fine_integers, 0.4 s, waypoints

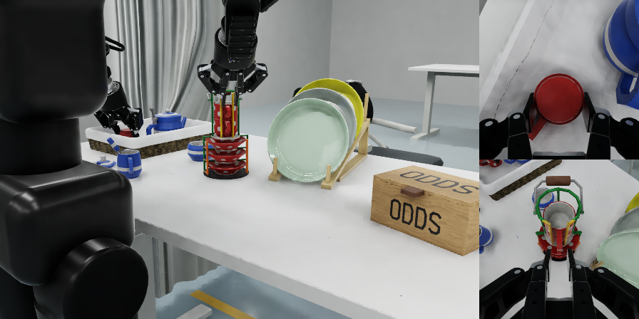R 383 -13 179, 42 49 -76, 76 -65 0, 23. L 449 440 32, 46 19 -86, 39 -92 0, 52. Camera -315 -654 304, 73 64 -26, 66 -75 0
38328,-1293,17865,-24554,-11320,-9025,2281,44888,43958,3172,-28800,-5857,-7770,5181

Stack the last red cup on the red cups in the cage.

35446,-1290,19540,-23154,-8295,-7200,3214,44489,42815,6800,-28862,-5780,-7795,1066
